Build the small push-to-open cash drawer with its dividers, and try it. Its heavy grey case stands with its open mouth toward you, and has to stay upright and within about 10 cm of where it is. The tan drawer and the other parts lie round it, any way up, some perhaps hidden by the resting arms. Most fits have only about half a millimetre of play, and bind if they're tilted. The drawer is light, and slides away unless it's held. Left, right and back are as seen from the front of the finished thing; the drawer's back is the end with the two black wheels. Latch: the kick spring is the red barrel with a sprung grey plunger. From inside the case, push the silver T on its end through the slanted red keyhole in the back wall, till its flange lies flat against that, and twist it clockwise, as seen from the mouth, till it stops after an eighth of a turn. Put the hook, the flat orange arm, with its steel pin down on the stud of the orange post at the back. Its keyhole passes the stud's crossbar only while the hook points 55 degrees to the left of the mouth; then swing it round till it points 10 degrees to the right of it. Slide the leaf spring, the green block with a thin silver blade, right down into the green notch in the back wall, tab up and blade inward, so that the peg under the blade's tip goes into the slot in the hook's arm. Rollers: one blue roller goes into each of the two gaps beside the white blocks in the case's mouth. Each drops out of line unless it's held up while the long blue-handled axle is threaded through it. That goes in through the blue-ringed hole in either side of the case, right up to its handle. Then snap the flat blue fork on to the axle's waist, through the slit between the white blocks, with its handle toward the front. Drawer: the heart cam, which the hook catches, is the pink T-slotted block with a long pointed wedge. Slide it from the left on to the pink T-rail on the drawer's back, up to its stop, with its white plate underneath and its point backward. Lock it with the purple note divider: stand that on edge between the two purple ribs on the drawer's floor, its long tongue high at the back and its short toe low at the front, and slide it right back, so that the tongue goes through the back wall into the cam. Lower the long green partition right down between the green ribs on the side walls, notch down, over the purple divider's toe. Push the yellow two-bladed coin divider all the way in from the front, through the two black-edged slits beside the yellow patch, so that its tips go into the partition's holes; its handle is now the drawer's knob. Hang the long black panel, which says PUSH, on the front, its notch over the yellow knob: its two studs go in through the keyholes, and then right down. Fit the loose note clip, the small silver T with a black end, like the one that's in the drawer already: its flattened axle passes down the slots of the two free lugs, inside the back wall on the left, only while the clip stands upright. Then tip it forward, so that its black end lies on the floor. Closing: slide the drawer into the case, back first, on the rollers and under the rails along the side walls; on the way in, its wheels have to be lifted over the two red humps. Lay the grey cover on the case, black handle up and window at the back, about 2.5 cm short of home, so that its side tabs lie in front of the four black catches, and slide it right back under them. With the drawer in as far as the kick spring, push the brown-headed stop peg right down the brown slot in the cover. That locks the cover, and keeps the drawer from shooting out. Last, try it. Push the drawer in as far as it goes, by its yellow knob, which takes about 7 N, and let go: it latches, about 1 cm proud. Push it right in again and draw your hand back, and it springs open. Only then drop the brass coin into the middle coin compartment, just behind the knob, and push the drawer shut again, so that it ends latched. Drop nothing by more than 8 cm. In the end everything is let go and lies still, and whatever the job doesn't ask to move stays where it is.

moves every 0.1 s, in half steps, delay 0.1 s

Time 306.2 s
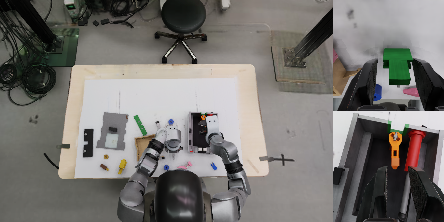C572 R548759319492577563599497516022e570723253 L510779293500598482600501504039e484719271

hold
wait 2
R500472498
R500446498
R496426500
R496424500
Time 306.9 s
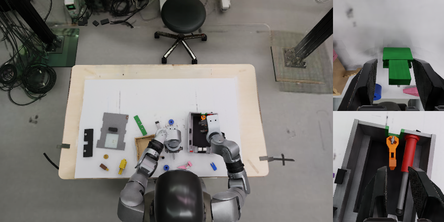C572 R549753319493577563599496515022e570722254 L510779292500598482600500504039e484719271

R498452496
R498478496e508492508
R500496496e514492499
R494498498
R494502498
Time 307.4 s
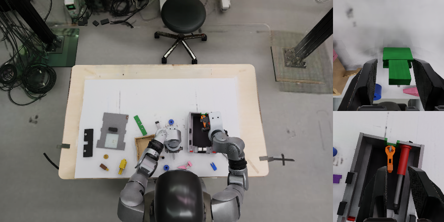C572 R549745319493577563599496515022e569721258 L510779292500598482600500504039e484719271

R496502498
R496502498
R496502498
R496502498
R496502498
R496502498
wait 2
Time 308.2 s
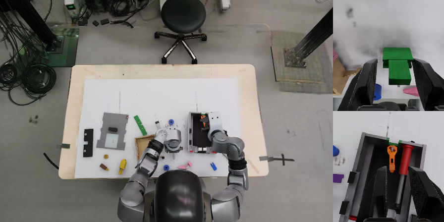C572 R548745319492577563599497516022e569721258 L510779292500598482600500504039e484719271

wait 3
R500498502e508494500
R498496504502498500500e526482499
R500498502e542470498
R500500500500500500500e538472496
R494502498e518484499
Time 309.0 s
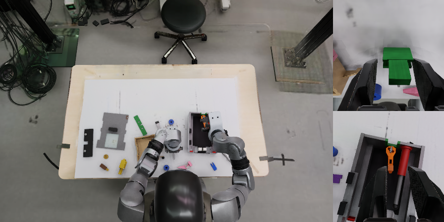C572 R549745319493577564599496517022e573718257 L510779292500598482600500504039e484719271

R496502498
R502496502
R504494504
R504494504
R506494504
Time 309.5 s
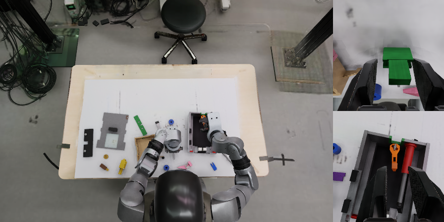C572 R548746319491578562599498517022e575717257 L510779292500598482600500504039e484719271

R506494504
R506494504
R506494504
R506494504
R506494504
R506494504
R504496504
R502496504
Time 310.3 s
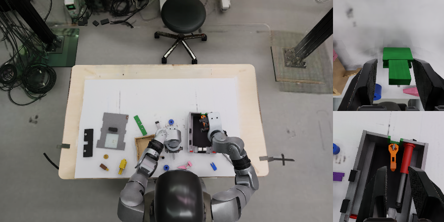C572 R548746319492578562599497517022e575716257 L510779292500598482600500504039e484719271

R502496504
R502496504
R502496504
R502498502
hold
R502498502
R502498502
R502498502
R502498502
hold
Re500500500
R500500500e500498500
Re502498500
Re502498500
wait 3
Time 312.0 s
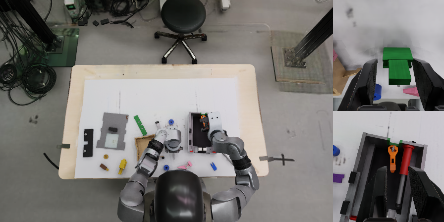C572 R548745319492577563599497516022e575716257 L510779292500598482600500504039e484719271

hold
hold
hold
hold
Re500500502
R500500500e500500500
R500498502e500500500
Re500500500
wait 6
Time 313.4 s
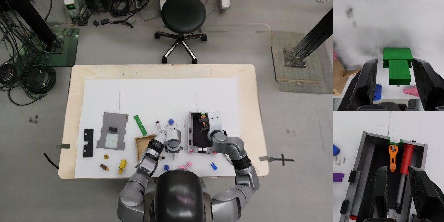C572 R548745319492577563599497517022e576716257 L510779292500598482600500504039e484719271

R488480507510488498512 L501492516504500500500
R475460513520476495512 L502484532510500502500
R469458512526466493507 L500476546514500503500
R468470504526464491500 L498476550516498503500
R472482497526462491500 L499470554518498503500
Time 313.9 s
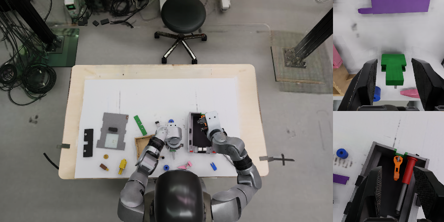C572 R544740320484571569595492530034e577714258 L511776298500599487600500503039e485716273

R474486495526462493500 L501466558520498503500
R476490495524462493500 L501458564522498503500
R474490495524462493500 L501454568524498503500
R482494497516474495500 L502468548516498501500
R484496495514476495500 L500464548516498501500
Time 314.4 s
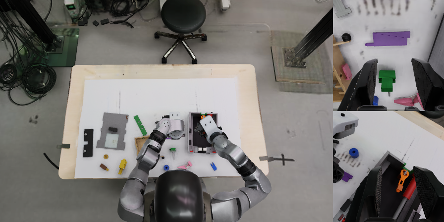C572 R539738319468561572583482553034e582710254 L513767310500600502600500504039e486710278

R486496495514476493500 L499456554520498501500
R488498493514476491500 L501450560522498501500
R482498491516470491500 L476468551522490493500
R481500489516464491500 L448486547521480483500
R481500489518462489500 L436494537525476475500
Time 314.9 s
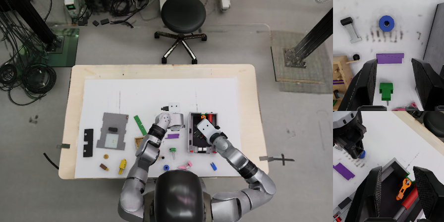C572 R535737318456557570570473566034e585707252 L510761321502599515600497508039e484706280

R486504491515464487500 L433492531525476475500
R490504492512472489500 L453488522521484479500
R492504492510476490500 L451488514521486485500e464536466
R490502492512476489500 L442492507521484489500e464540458
R490502492512474489500 L424494506524482493500
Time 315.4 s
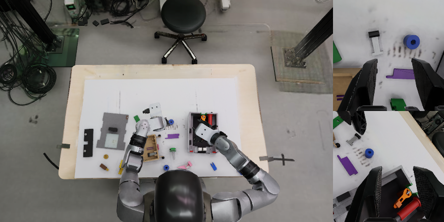C572 R532737315444554563551463578034e586704252 L496763323513595528596481522039e470718272

R490502492511472487500 L420488502524484495500
R490502492511472487500 L422486496524488497500
R492504492509474488500 L426484494524488499500
R492506490509474488500 L426482492524490501500
R492506490509472486500 L425482486524490503500
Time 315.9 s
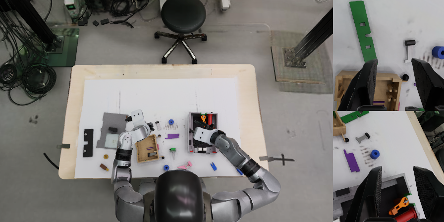C572 R530738314437555555532454583034e587703253 L479764320512590542592475529039e460724260

R494506490509474486500 L423480486524490503500
R494508490509474484500 L427476483526492505500
R493508488509474484500 L423472480526494507500
R494508490509474484500 L423472478524496509500
R493510488509474484500 L425464478525498511500
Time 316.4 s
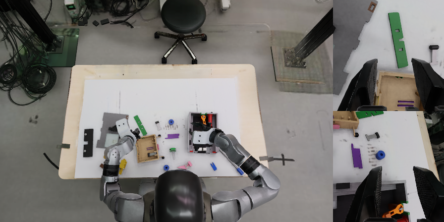C572 R527739311432559545510447584034e586702255 L464762314507583556592473529039e450725246

R493510488509474484500 L427462471525498513500
R491510488509474484500 L427458471525498513500
R491510488509474484500 L428454469525502515500
R491510488509474482500 L430450467525506517500
R491510488507476484500 L432452465523506517500
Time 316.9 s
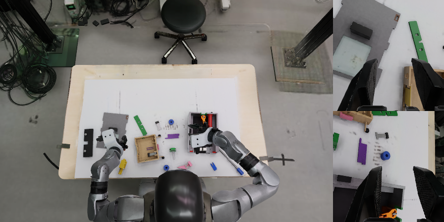C572 R525740309432565535485442580034e585701258 L449756304503574567594475522039e443719230

R491510488507476482500 L438446463525512519500
R491512486509476482500 L440438459525516521500
R491512488509476482500 L448440460523516523500
R489514486509474480500 L460440456523522523500
R487514485511472477500 L471446445521528523500
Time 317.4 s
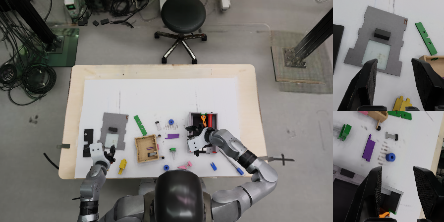C572 R524742307435571528466440573034e584700261 L441748295505565576598482509039e441710215

R493512488509480482500 L478462457513522519500
R493512484509478480500 L486460457513526519500
R489512484511474477500 L489462444513532519500
R489510488509478482500 L488474451509522518500
R491514486511478479500 L487480481507512514500
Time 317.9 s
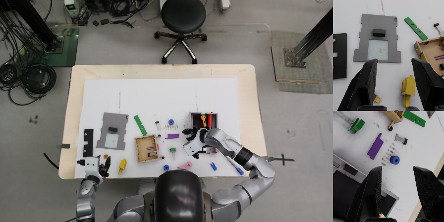C572 R522744304443579523445443561034e582700264 L440741283516558580599490488039e444702203

R489516482513476475500 L486490497502502510500
R487516483517472471500 L484496495498500508500
R489518482516472467500 L484498495498498508500
R489520482518472467500 L484498493498498508500
R489522480518474467500 L484498493498498506500
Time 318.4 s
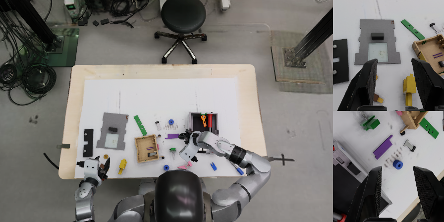C572 R519747301454587520425450543034e579700268 L440739282518556581598493484039e446701202

R491522482520476467500 L484498493498498506500
R489520482522476465500 L484500493496498506500
R489522480524478467500 L484500493496498508500
R489522482524478467500 L484500493496496506500
R491522482526480467500 L484500493498496506500
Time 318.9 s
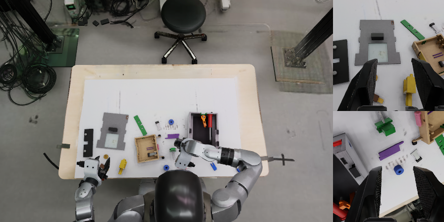C572 R517752296473593526408467521034e573703273 L440739282518556581598493483039e446700202

R489524482528480467500 L484500493498498506500
R491526478529484469500 L484500493498498506500
R491524480527486473500 L486500493496498506500
R493520486521490479500 L486500493496498506500
R497520488517492483500e468512508 L486500495496498506500
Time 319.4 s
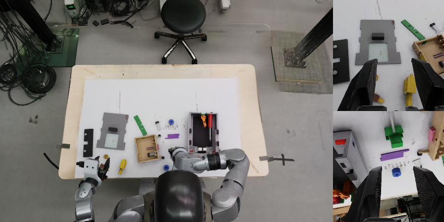C572 R514757291489591540401486504034e564708275 L440739282518556581598493484039e446701202

R499518488513494485500e472506507 L484500493498498506500
R497516488512494489500 L484500493498498506500
R497514488510496492500 L484498493498496506500
R496510492510496492500 L486500493496496506500
R494510490508496492500 L486500495496498506500
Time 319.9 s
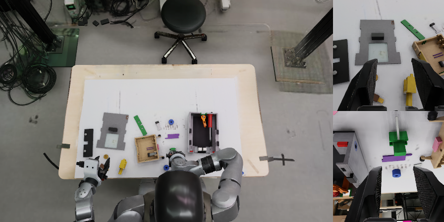C572 R514760289496588547400496499034e559710276 L440739282518556581598493483039e446701202

R496512490508496492500 L484500493496498506500
R498510490506496494500e480500505 L484500493498498506500
R498506494e486496507 L484500493498496506500
R498502496 L484500493498496506500
R498504492 L484500493498498506500
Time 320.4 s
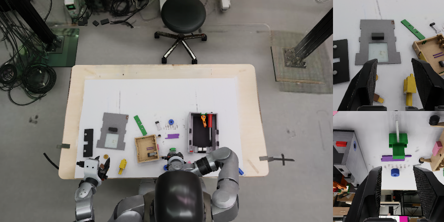C572 R513761289499586551400500497034e555711277 L440739282518556581598493484039e446701202

R496502494 L486498493498498506500
R496502496 L486500493498498506500
R496502496 L486500493496496506500
R496502496 L486500493496498506500
R496502494 L486500493496498506500
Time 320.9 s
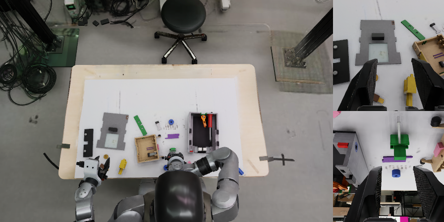C572 R513762289499586551400501498034e555711277 L440739282517556581598493484039e446701202

R496500494 L484500493496498506500
R496500494 L484500493496498506500
R496502494 L484500493498498506500
R496502494 L484500493498496506500
R496502494 L484500493498496506500
R496502494 L486500493496496506500
R496502494 L486500493496498506500
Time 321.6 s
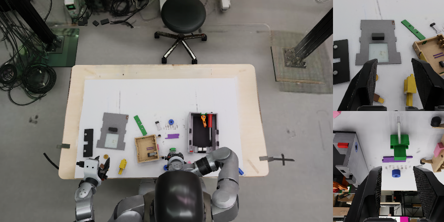C572 R513762288499586551400501497034e555711277 L440739282517556581598493484039e446701202

R496500496 L486500493496498506500e500492498
L486500493496498504500e500494496
L486502491496498504500e500494496
L486500493498498506500e500494496
L486500493498498506500
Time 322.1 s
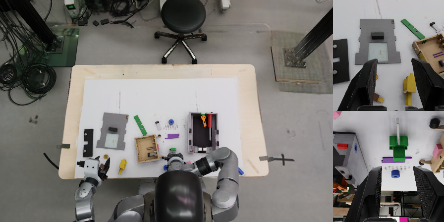C572 R513762288499586551400501497034e555711277 L440739282518557580598493483039e446701202

L486500493498496506500
L484502493496496506500
L486500493496498506500
L486502491496498506500
L486502491496498506500
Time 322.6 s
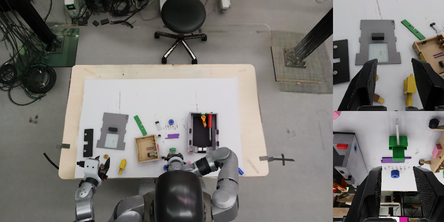C572 R513762288499586551400501497034e555711277 L440739282517557581598493483039e446701202

L486500493496498506500
L486500493498498504500
L486500493496498506500
L486500493498498506500
L484500493498496506500
L484500493496496506500
L486500493496498506500
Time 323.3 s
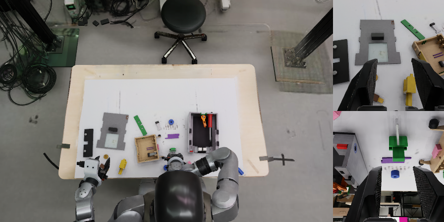C572 R513762288499586551400501497034e555711277 L440739282517556581598493484039e446701202

L486500493496498506500
L486500493
L486500493498498506500
R496516510500498502500 L486500493498498506500
R495528518 L486500493498498506500
R499526518 L486500493496498504500
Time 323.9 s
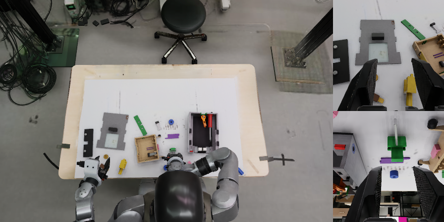C572 R512763289497586551400499496034e555711277 L440739282517556581598493483039e446701202

R501524516500498498500 L486500493496498504500
R499524514 L486500495
R501524516 L488500495
R502520510500498498500e490494506 L490500494
R504518510e492492506 L490500494
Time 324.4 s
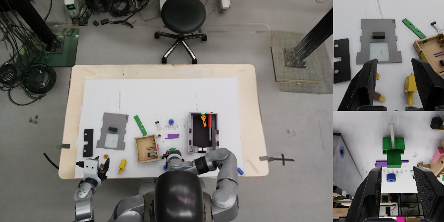C572 R511767292496585552400499494034e554712276 L440739282517557580598494484039e445700202

R504518510 L490500494
R506516510 L490500494
R504514510 L490500494
R504514510 L490500494
R506512508 L492500496
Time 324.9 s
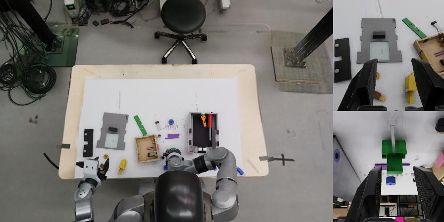C572 R511770294495585552400498493034e553712277 L439739282517558580599494484039e445700202

R506508504 L494500498
R506504500
R506504500
R506504500
R506504500
R506504500
R506504502
R504502502
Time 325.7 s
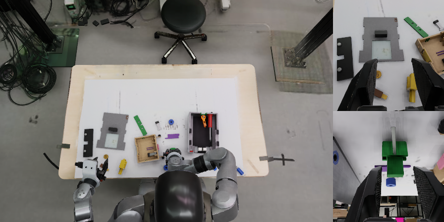C572 R511771294496585552400499493034e553712277 L438739281516558580599495484039e445700201

hold
hold
hold
R502500502500500500465
R502500502500500500466
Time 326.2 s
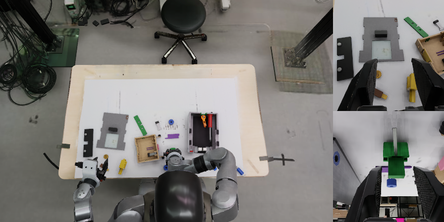C572 R511771294496586552400499494027e553712277 L438739281516558580599495484039e445700201

R500500500500500500480
R500500502500500500483
R502500502500500500483
R500500502500500500483
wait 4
R502480502 L513506513510512496500
R500460504 L525514527520524493500
R505448524502498500490 L546522540520530493500
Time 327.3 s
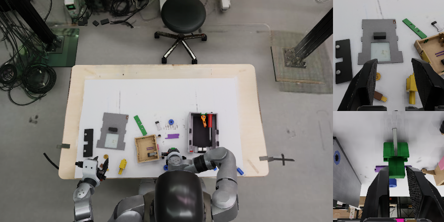C572 R512770295496586551400499493018e553711277 L439739283520555581598494480039e445701203

R510448546504496498490 L562528541514530493500
R515456555504496496490 L568526539510528494500
R515458557504494498490 L570524537510528496500
R519460563504496498490 L574522537508528500500
R521460567506496496490 L576520536508528500500
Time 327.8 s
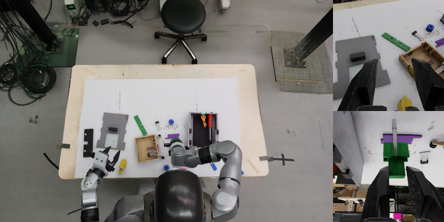C572 R515760305497584554401502490018e557701282 L452744293539544581591494460039e444710210

R525462569504498496490 L578514536508528502500
R531464571504500494490 L580514534506528502500
R535466572504502494490 L582512532506528502500
R539468570 L582512532506528504500
R545468572502502498490 L582512532506528504500
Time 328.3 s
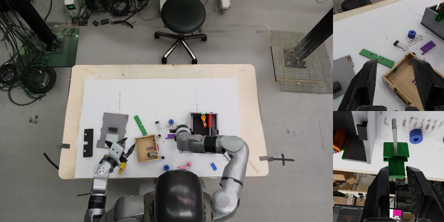C572 R521753319499583556401507488018e560692284 L468746301554540574581499442039e443717220

R549468572502504496490 L582512530506528504500
R549468568500504500490 L583510528508530506500
R557470563500508502490 L585510526508530506500
R565470561500510502490 L587508524508530506500
R570482545498512506490 L587506524508530508500
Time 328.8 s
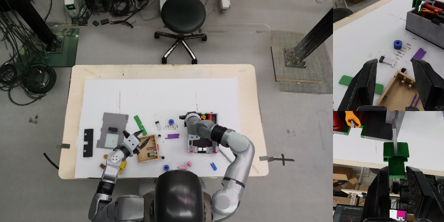C572 R532749332501584554401508490018e563686283 L484748308566538565568506427039e445722232

R580492530497516512490 L589506524510532510500
R577498520497518514490 L583506522510530510500
R553514510498514510490 L585508520511530512500
R534524504500510506490 L587506522513532511500
R522526505502506504490 L583504522513530511500
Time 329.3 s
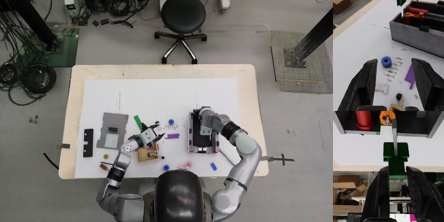C572 R545751335499587550400500498018e567685281 L501750314576539552551516415039e451725245

R517510511504506502490 L581506522513530513500
R513496513506504500490 L579508524513528513500
R509490512 L577508522513528513500
R509490512 L555506513510520510500
R508492510 L545504512510516508500
